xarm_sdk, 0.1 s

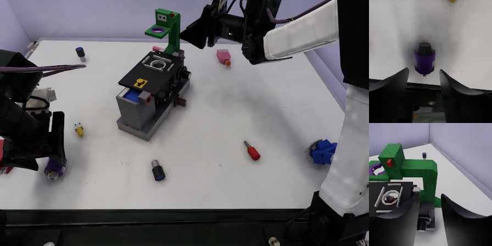R 485 -58 199, 45 89 1, 89 -45 0, 38. L 171 263 51, 27 3 -96, 15 -99 1, 57. Camera -85 -25 483, 64 -4 -76, -3 -100 3
right.set_servo_cartesian([485.4, -57.9, 199.4, -26.9, -89.4, -89.9])
right.set_gripper_position(354)
left.set_servo_cartesian([170.7, 263.2, 51.4, 179.1, -15.7, 8.6])
left.set_gripper_position(535)

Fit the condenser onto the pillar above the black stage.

right.set_gripper_position(360)
left.set_servo_cartesian([169.2, 264.1, 32.7, 179.6, -15.0, 8.6])
left.set_gripper_position(546)
